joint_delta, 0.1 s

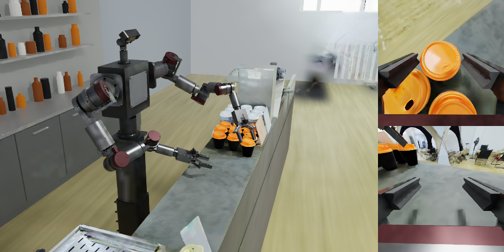R joints 123 -84 -139 -85 -23 48 58, 471 -41 49, 84 42 -34, 44 -90 -1, 82. L joints 30 69 -42 -66 -52 64 -5, 620 229 90, 43 -39 -81, -67 -74 0, 82. Camera 939 -1679 884, -32 88 -34, 94 34 0

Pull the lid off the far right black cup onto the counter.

L500500500500500500500495
